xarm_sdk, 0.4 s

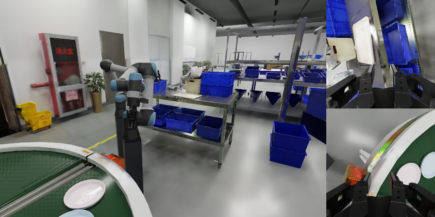R -58 -699 278, -19 -29 -94, -50 -79 35, 33. L 509 399 373, 69 28 -67, -62 -26 -75, 30. Camera -220 -1634 659, 34 89 -29, 93 -36 0
right.set_servo_cartesian([-58.2, -698.8, 278.5, 159.7, 0.0, -32.5])
right.set_gripper_position(335)
left.set_servo_cartesian([508.9, 399.4, 373.2, -131.8, -0.3, -67.6])
left.set_gripper_position(298)

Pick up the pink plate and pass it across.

right.set_servo_cartesian([-213.2, -663.1, 253.1, 154.9, -0.1, -30.6])
right.set_gripper_position(263)
left.set_servo_cartesian([508.5, 401.5, 369.3, -131.9, 0.1, -67.6])
left.set_gripper_position(296)
